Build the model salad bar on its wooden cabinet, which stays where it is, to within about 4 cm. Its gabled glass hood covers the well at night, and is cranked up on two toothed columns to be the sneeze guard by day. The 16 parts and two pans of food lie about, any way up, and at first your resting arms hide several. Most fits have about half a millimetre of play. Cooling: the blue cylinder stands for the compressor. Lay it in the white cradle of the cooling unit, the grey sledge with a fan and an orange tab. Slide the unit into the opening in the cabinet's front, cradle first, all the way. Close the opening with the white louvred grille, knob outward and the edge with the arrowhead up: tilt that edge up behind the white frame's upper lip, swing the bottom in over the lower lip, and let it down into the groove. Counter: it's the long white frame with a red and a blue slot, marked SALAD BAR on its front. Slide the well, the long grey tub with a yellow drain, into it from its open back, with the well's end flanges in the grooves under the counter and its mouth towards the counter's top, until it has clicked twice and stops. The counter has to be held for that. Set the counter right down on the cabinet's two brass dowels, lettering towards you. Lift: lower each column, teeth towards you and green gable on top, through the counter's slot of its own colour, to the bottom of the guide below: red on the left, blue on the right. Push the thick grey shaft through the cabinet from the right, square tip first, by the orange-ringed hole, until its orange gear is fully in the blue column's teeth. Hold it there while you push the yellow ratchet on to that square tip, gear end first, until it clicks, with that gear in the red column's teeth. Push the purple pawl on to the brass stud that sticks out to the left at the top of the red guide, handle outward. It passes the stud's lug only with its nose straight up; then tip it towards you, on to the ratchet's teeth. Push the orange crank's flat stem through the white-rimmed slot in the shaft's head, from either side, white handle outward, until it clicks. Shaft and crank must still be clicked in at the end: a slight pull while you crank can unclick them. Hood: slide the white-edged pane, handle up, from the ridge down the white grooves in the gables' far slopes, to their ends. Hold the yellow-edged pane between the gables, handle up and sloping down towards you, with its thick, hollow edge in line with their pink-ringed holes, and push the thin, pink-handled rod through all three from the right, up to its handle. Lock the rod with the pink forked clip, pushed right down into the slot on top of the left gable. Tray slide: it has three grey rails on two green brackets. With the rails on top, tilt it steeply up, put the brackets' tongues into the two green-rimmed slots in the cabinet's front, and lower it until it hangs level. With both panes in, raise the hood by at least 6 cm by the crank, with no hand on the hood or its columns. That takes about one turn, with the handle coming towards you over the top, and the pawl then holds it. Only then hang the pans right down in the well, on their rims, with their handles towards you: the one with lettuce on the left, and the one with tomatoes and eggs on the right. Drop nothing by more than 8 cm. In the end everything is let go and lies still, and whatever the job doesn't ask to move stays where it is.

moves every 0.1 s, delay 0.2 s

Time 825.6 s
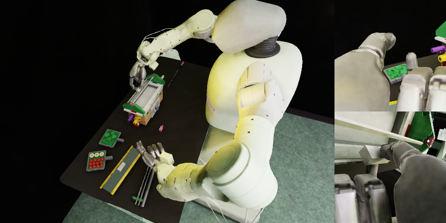C549 R459673436516569429576446465012e546599476 L469669343435456562510576564030e540597283

R500500500
hold
hold
hold
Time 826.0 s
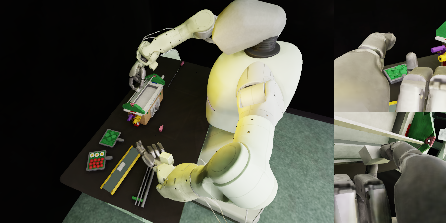C549 R459674436516569430576446464012e546599476 L469669343435456562510576564030e540597283

R500500500500500500517
R500500500500500500517
R500500500500500500512
hold
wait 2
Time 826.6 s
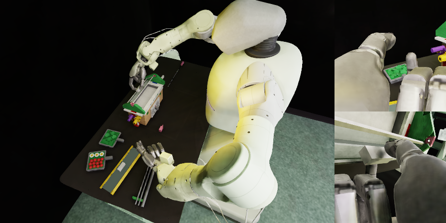C549 R459674436516569430576446464023e546599476 L469669343435456562510576564030e540597283

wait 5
R498490512
R497480523
R497471521
R497468515
R498462508
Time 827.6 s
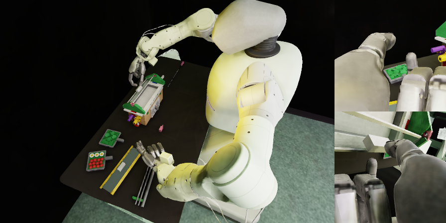C549 R458668442516569430576446464023e547597478 L469669343435456562510576564030e540597283

R500459502
R500457500
R500457500
R500476500
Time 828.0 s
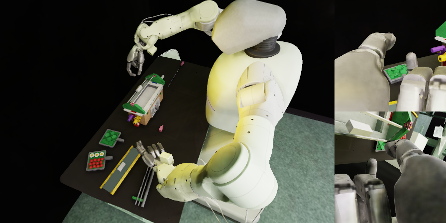C549 R457652445516569430576446464023e549589479 L469669343435456562510576564030e540597283

R500494500
hold
hold
hold
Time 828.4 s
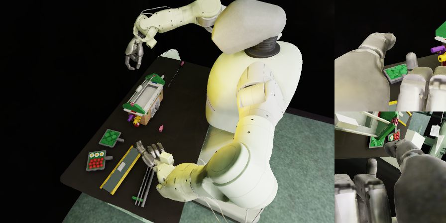C549 R457643445516569430576446464023e550585480 L469669343435456562510576564030e540597283

R501502502498500499500e501503502
R505507508494502498500e503508510
R510513517489505497500e509513521
R514518526484508495500e514519529
R519523534480511494500e520525535
R525525542478513494500e528529539
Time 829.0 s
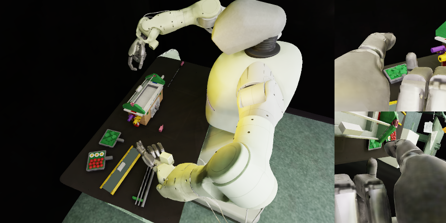C549 R460647450515559421572439468023e553589486 L469669343435456562510576564030e540597283

R529525550476516495500e536531541
R535525557476518496500e544532540
R540523563477520497500e552530537
R545520568478522498500e558526533
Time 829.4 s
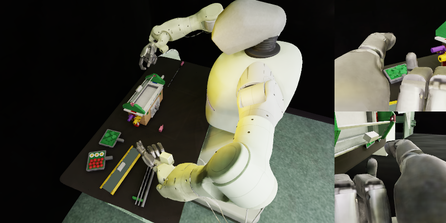C549 R472657468501528404561424478023e566601502 L469669343435456562510576564030e540597283

R550517571481522498500e562520527
R554512571484522499500e564514521
R557507568488522500500e564506515
R557502564491521500500e560499509
